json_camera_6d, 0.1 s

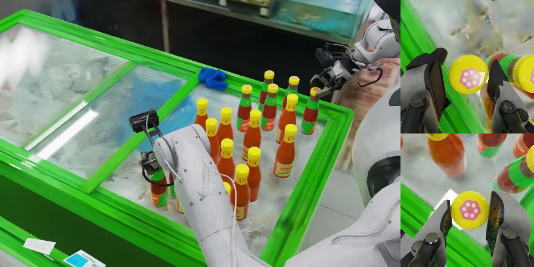R 373 -135 1276, -70 59 40, -15 -67 73, 34. L -116 72 1053, -33 17 93, 87 -34 37, 36. Camera 998, 0 -73 -68
{"right": {"position": [0.373, -0.135, 1.276], "rotation": [-0.697, -0.448, -0.559, -0.152, -0.671, 0.726], "gripper": 0.034}, "left": {"position": [-0.116, 0.072, 1.053], "rotation": [-0.378, -0.925, 0.036, 0.866, -0.340, 0.367], "gripper": 0.036}}

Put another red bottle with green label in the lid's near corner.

{"right": {"position": [0.371, -0.135, 1.277], "rotation": [-0.696, -0.452, -0.559, -0.150, -0.669, 0.728], "gripper": 0.020}, "left": {"position": [-0.116, 0.072, 1.053], "rotation": [-0.378, -0.925, 0.036, 0.866, -0.340, 0.367], "gripper": 0.020}}
